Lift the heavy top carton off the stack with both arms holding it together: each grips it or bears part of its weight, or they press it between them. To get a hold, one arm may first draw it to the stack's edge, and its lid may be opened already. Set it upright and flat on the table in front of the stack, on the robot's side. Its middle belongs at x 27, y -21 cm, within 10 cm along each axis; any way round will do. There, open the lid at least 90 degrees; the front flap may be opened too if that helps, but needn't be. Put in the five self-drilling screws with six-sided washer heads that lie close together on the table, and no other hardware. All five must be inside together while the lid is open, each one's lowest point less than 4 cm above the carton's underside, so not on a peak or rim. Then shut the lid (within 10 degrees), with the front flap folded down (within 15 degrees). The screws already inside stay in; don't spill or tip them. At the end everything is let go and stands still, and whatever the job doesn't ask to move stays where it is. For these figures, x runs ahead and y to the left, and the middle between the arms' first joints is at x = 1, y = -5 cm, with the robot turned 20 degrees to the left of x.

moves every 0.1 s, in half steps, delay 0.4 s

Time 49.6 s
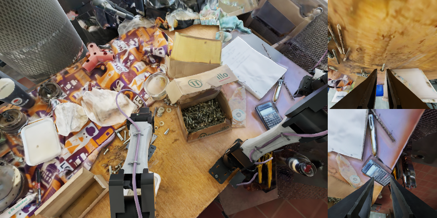C570 R634669324504600503587498450033 L471692267475588458588502453019

L501498502
L501498504
L501498504
L499498504
L499498504
L497500497500500500500
L492502488
L491506486498500501500
L491506492498500501500
L494504502500502500500
L496508501498502501500
L498512501
L497514499496502499500
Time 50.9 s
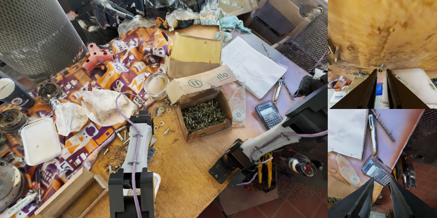C570 R634669324504600503587498450033 L471694264476586455589501454019

L497518497494502500500
L498522494492502501500
L498524492492502501500
L498524492492502501500
L496518495494502500500
L498516494494502500500
L497516497494502500500
